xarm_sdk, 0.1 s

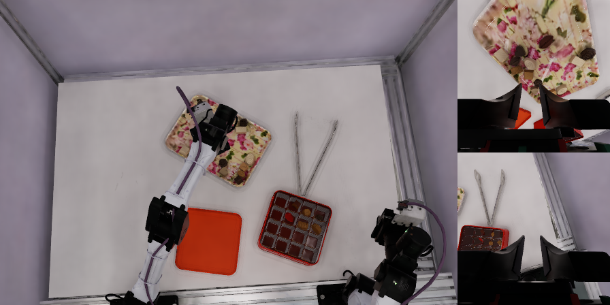R 191 -385 193, 78 -24 -58, -29 -96 0, 37. L 457 81 75, 32 14 -94, 36 -93 -1, 42. Camera 32 60 1455, 29 -2 -96, -7 -100 0
right.set_servo_cartesian([190.9, -385.2, 192.9, -179.5, -54.6, -17.4])
right.set_gripper_position(332)
left.set_servo_cartesian([456.6, 80.8, 75.3, -179.2, -20.5, 20.9])
left.set_gripper_position(374)

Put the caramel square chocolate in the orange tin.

right.set_servo_cartesian([190.8, -385.4, 193.0, -179.4, -54.6, -17.6])
right.set_gripper_position(337)
left.set_servo_cartesian([452.7, 80.7, 72.7, -178.6, -19.8, 20.9])
left.set_gripper_position(379)
